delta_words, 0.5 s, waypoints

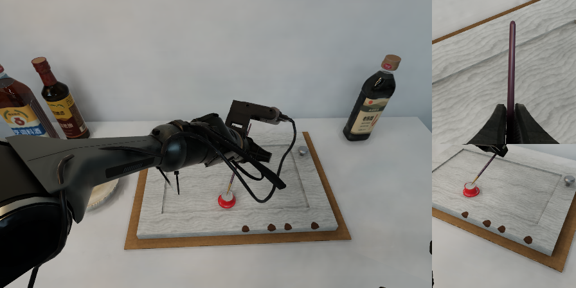R 236 341 111, -46 45 77, 86 0 51, 99. L 53 440 411, 28 75 60, 91 0 -42, 4. Camera 540, -1 72 70, 100 2 0

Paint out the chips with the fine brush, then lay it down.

R right 0 open 1 L right 20 up 16 near 32 cw 1 close 4
